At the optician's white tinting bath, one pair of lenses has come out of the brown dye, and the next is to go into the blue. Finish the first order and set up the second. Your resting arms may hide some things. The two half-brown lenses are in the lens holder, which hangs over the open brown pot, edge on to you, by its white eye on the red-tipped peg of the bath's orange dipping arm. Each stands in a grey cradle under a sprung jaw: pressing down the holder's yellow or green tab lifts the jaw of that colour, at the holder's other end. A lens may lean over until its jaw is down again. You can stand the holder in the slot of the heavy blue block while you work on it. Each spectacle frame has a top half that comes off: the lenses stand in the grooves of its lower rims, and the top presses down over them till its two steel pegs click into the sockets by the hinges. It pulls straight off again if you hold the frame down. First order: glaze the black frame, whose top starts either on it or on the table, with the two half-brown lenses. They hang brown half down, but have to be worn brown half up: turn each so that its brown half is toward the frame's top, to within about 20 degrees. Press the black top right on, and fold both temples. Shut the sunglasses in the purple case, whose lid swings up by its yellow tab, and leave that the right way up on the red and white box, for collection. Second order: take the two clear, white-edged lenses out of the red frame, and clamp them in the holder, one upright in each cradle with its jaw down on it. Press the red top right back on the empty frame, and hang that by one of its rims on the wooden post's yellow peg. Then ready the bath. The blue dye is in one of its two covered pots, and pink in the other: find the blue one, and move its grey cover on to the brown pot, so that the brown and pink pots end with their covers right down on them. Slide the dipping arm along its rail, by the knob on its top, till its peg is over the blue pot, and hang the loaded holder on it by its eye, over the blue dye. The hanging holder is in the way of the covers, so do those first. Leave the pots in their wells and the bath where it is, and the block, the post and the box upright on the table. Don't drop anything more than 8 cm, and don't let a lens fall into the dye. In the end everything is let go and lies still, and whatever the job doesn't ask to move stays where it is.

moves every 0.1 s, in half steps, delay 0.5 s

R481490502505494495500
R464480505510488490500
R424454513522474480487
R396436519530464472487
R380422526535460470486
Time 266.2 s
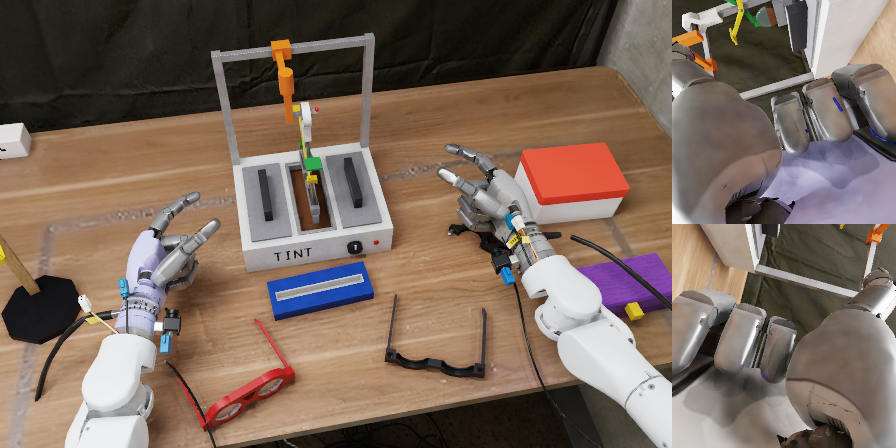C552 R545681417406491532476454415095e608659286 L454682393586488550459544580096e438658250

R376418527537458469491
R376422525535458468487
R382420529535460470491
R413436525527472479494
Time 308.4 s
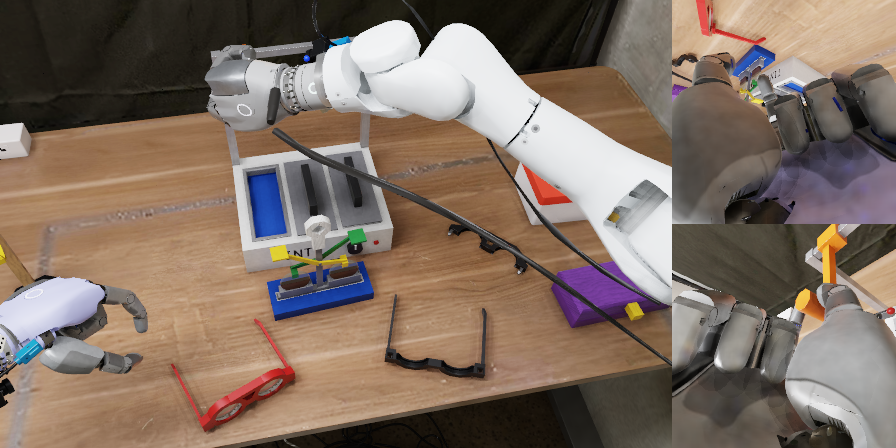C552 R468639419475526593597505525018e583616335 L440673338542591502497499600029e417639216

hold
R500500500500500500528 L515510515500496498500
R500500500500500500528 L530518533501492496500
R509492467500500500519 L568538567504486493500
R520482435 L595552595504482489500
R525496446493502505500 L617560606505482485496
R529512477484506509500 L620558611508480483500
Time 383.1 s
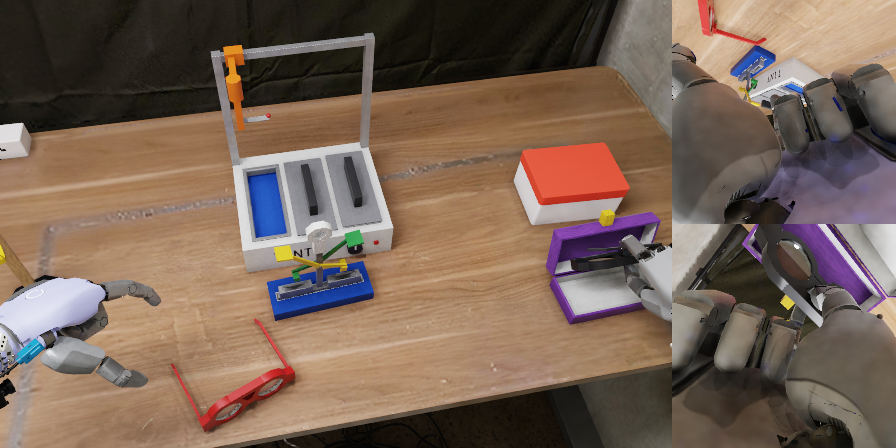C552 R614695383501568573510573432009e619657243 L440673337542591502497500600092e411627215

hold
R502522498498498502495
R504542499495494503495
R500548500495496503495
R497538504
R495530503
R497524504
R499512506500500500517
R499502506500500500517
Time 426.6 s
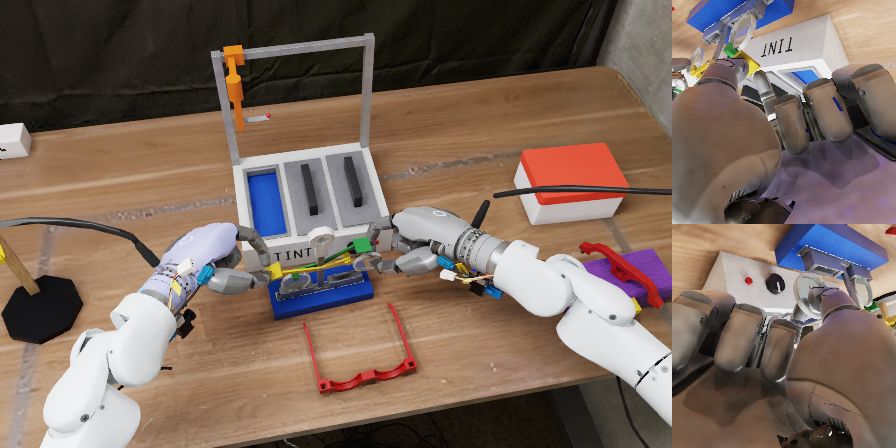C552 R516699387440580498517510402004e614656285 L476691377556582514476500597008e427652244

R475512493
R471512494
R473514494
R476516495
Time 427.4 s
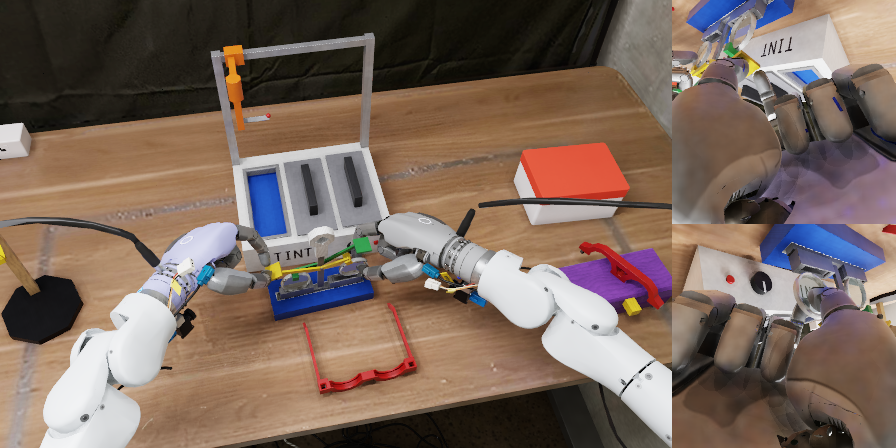C552 R509701385439580500518513403004e611658285 L476691377556582514476500597008e427652244

hold
hold
hold
hold
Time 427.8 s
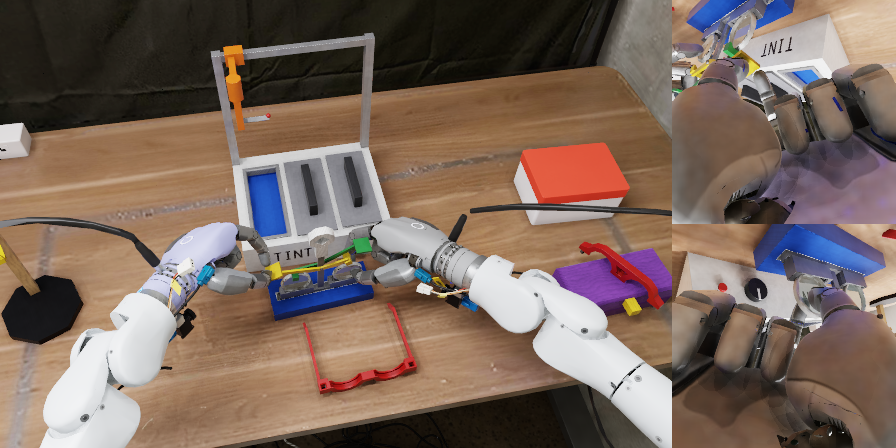C552 R508704385439580500518513402004e610658286 L476691377556582514476500597008e427652244

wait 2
R498502500 L509482496
R498504500 L519466490500498500500
L528454494
L529458498
L518456500
L510452500
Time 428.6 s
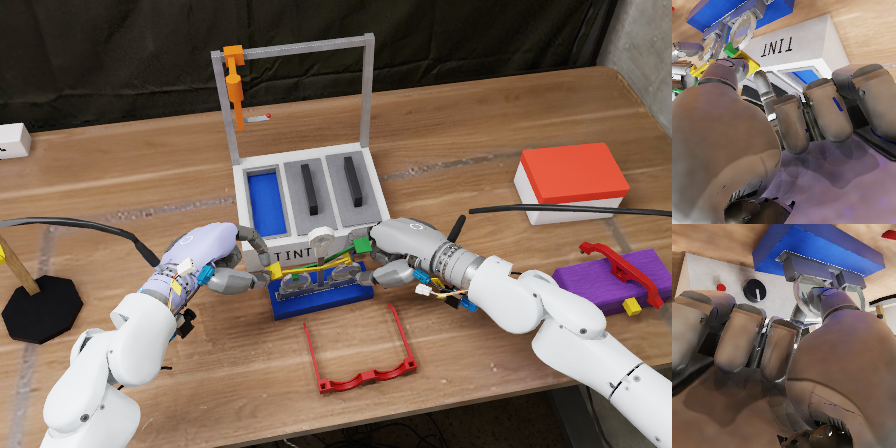C552 R507704385439580500518513402004e609658286 L477690377555582514475500597008e427652243

L458466493502498500500
L411480488504496501500
L406506489504492503500
L428520491502492500500
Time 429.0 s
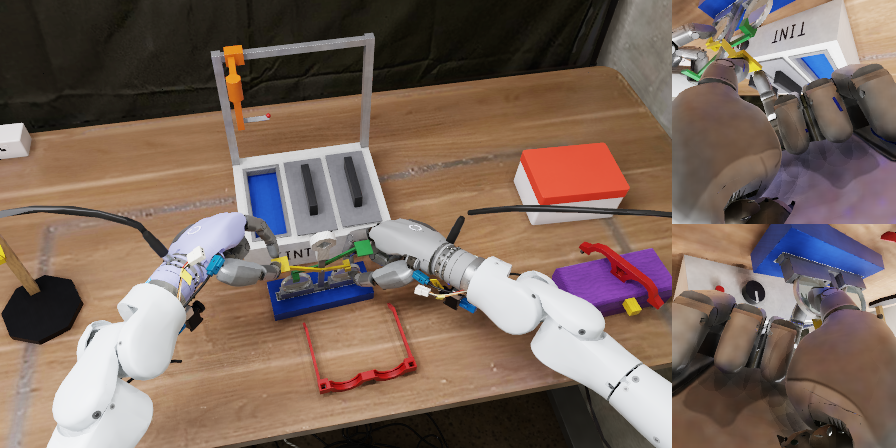C552 R507704385439580500518513402004e609658286 L481683376555582514475500597008e427652243

L478540497502494498509
L504554509502492500509
L542568513502492498510
L559572518502492498507
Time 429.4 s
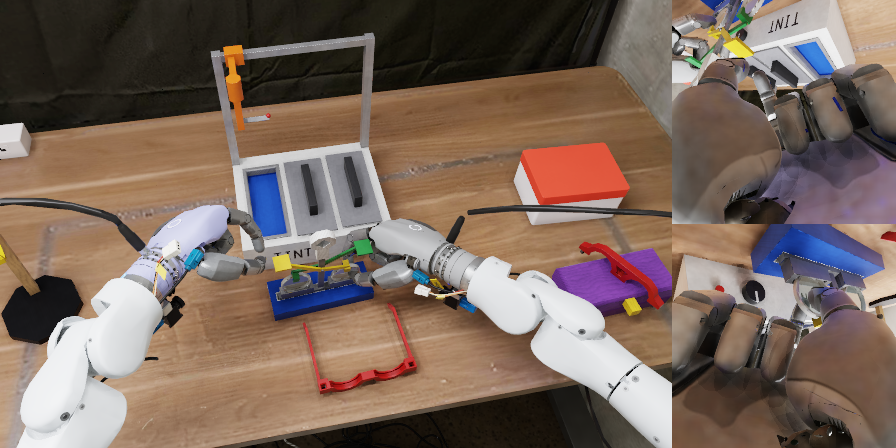C552 R507704385439580500518513402004e609658286 L473678374555582515474499597008e424649240

L550556514500496498506
L534534511
L510512510
L501500506
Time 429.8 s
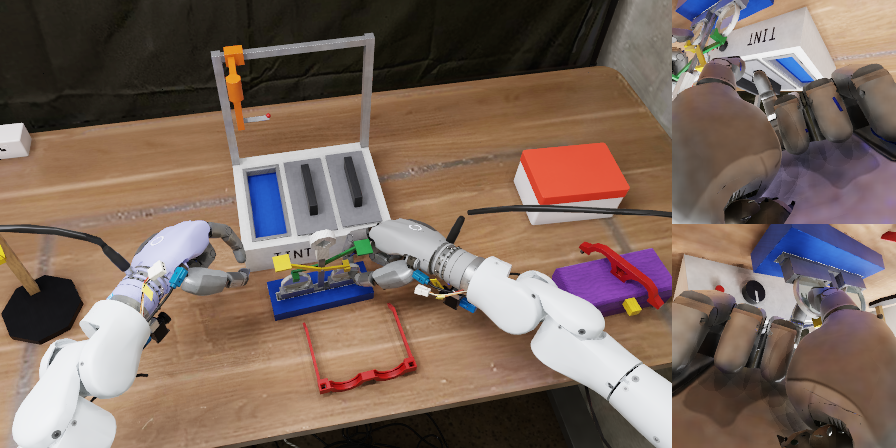C552 R507704385439580500518513402004e609658286 L469686375554582520469497595014e425651238

L495496505
L495494503
L495494503
L495494503
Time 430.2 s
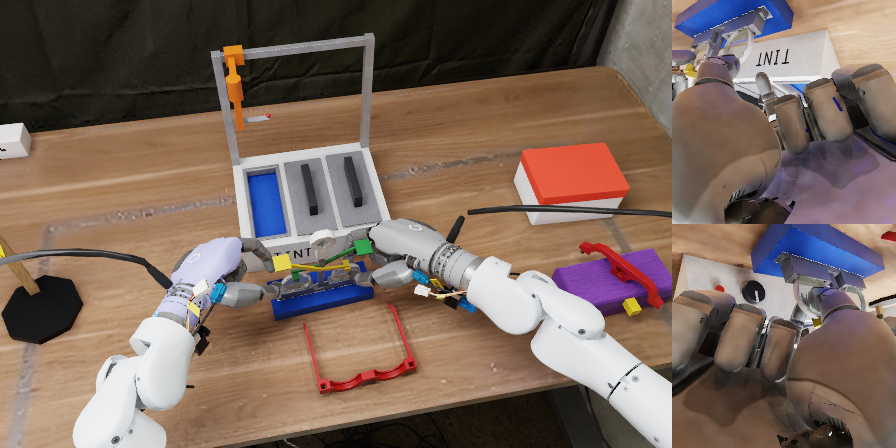C552 R507704385439580500518513402004e609658286 L478697377554581521467497594021e431655240

L497496504
L498496502
L498498502
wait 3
L504506501504498501500
L508512502508498502500
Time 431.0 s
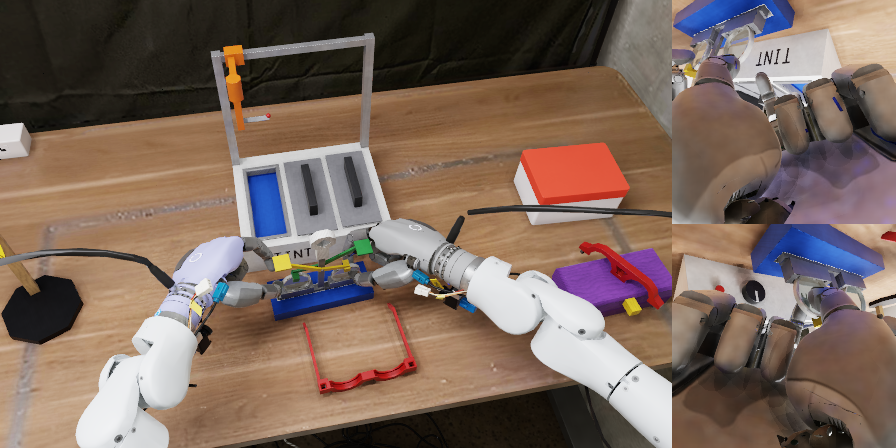C552 R507704385439580500518513402004e609658286 L478697377554581522467497594021e431656241

L523532499512502502500
L531546498515502505500
L529542496511502504500
L526530495508502502500
L513516499504500501489
L509508498500500500489
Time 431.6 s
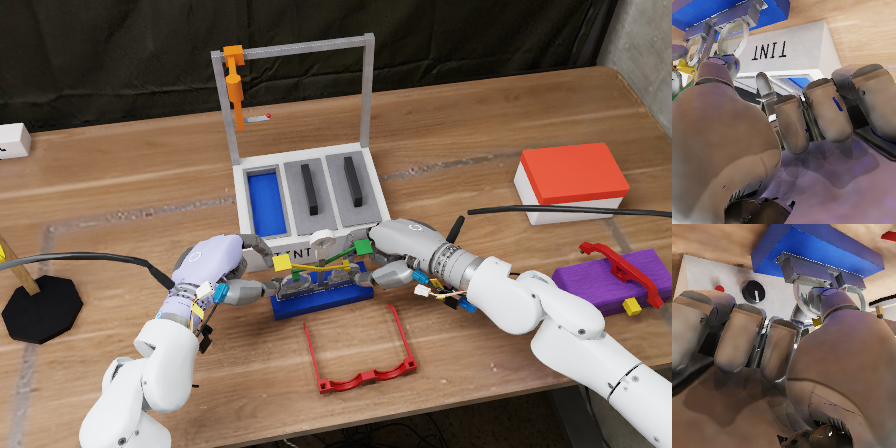C552 R507704385439580500518513402004e609658286 L479697379553580528466489593021e433656241

L506502499
L504502499
L504502499
L504502499
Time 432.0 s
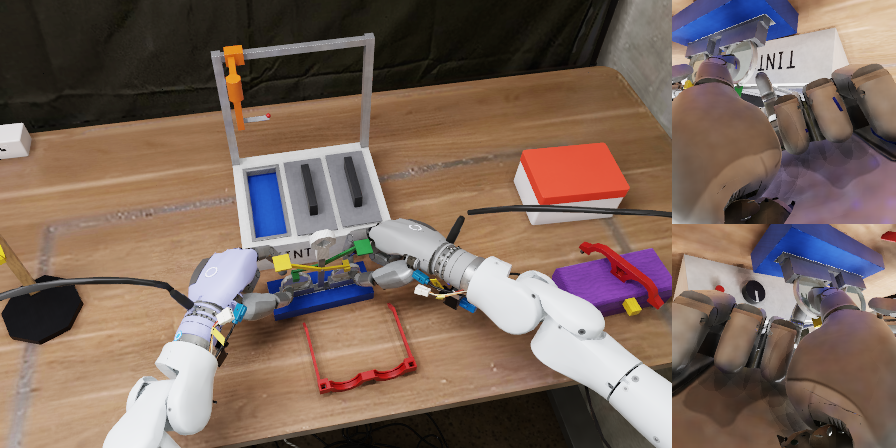C552 R507704385439580500518513402004e609658286 L482703379551579534467482593020e435658241

L504502499500502498488
L502502498500500500488
hold
hold
hold
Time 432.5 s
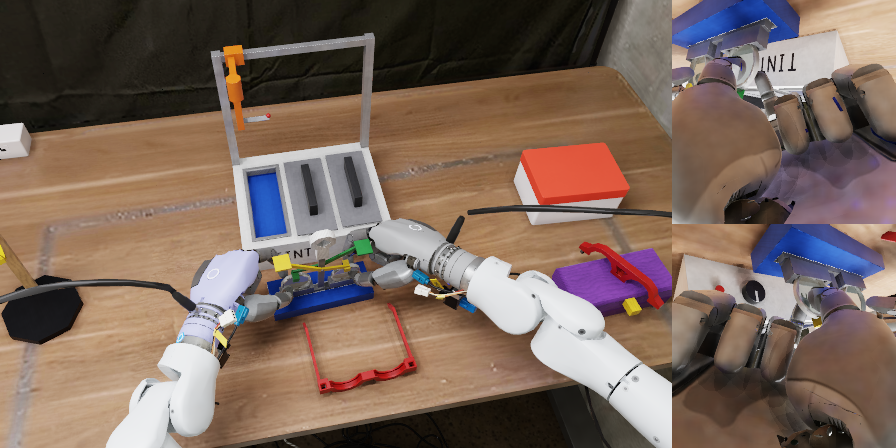C552 R507704385439580500518513402004e609658286 L483703379551579534467482593013e436658241

hold
hold
hold
hold
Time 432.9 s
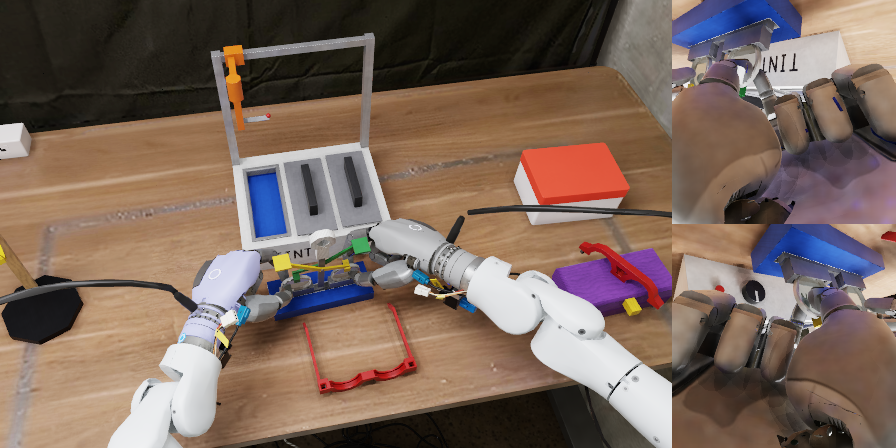C552 R507704385439580500518513402004e609658286 L483703379551579534467482593002e436658241

R500500500500500500520 L500500500500500500520
R500500500500500500520 L500500500500500500520
R500500500500500500511 L500500500500500500511
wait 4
R530482504 L471482492
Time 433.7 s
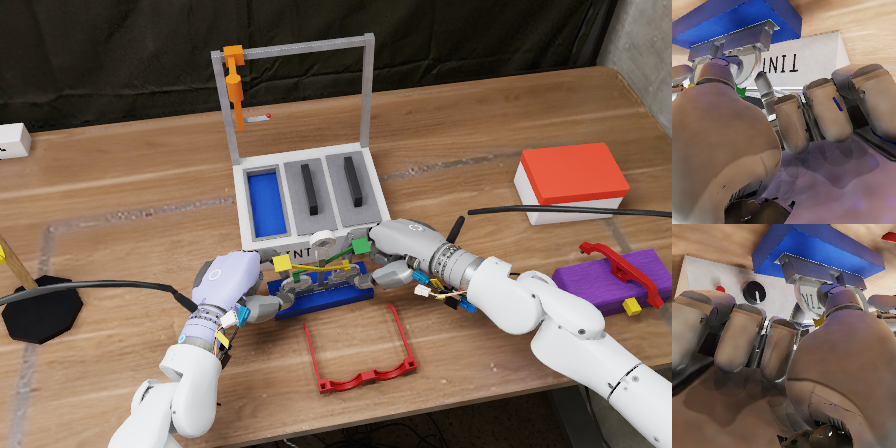C552 R507704385440580500518513402018e609658286 L483704379551579534467482593017e436658240

R559466510 L442466484
R571472513500506498500 L439466477499502504500
R562484505500510498500 L457474471497504505500
R593484495497520495500 L454464448493510507500
R633478497495530493500 L435450427490514508500
R656472498495534493500 L418440422490516510500
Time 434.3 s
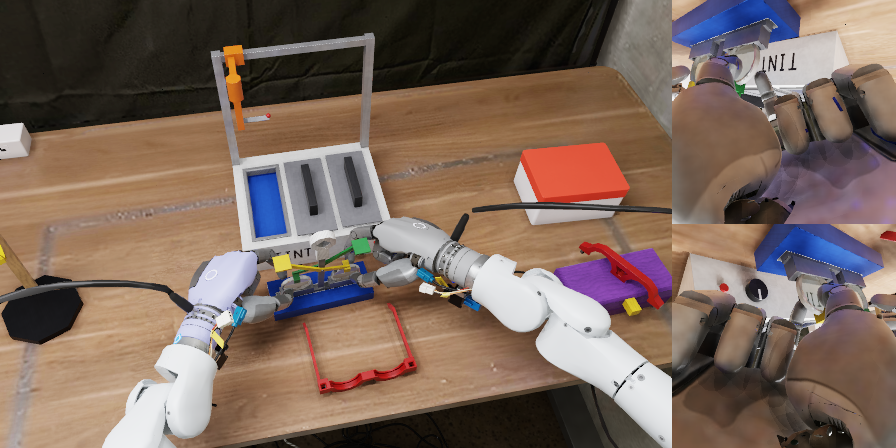C552 R510702385439580499518513402018e611658285 L480702378551579533467483593017e434657239

R658472496493534493500 L419442418489518512500
R670474496494538491505 L419442416489518512500
R678472496494542491505 L420442414487518512500
R673478491494544489505 L421444416487516514500
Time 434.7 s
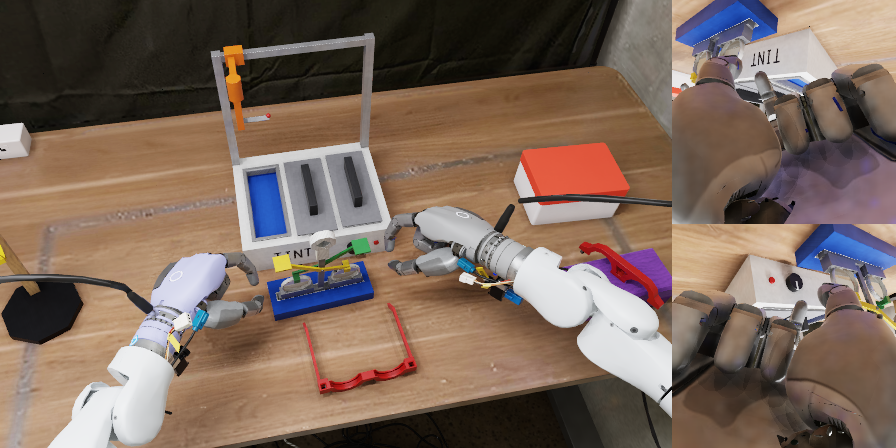C552 R528697387442581505508512401018e621654278 L470695369550582527472486595017e425650232

R664484487492546488500e530466433 L421446420489516514500
R643496481492548488500e516478442 L441460441492512509500
R629504478492548488500 L457474462495506505500e502492480
R616514471492552488506 L479488481e504508489
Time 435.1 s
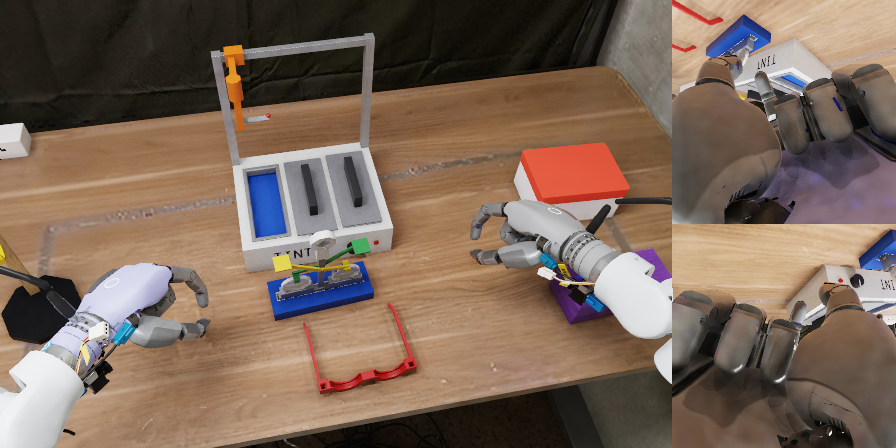C552 R560691388449585516482508402021e632648264 L455683353548587514485492599017e412633223

R617522469491558486506 L491492496
R577520473491544492500 L498498502
R542512482495526497500 L500498502
R517502495500512498500
